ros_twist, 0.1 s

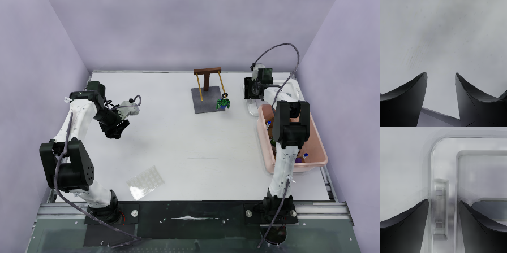R 570 -303 35, 71 5 -70, 7 -100 0, 47. L 302 305 122, 17 -32 -93, -87 -49 1, 45. Camera -174 6 948, 52 0 -86, 0 -100 0

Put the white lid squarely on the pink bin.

right_twist: {linear: {x: 0.002, y: 0.003, z: 0.000}, angular: {x: 0.00, y: 0.00, z: 0.00}}
right_gripper: {position: 0.004}
left_twist: {linear: {x: 0.000, y: 0.000, z: 0.000}, angular: {x: 0.00, y: 0.00, z: 0.00}}
left_gripper: {position: 0.045}
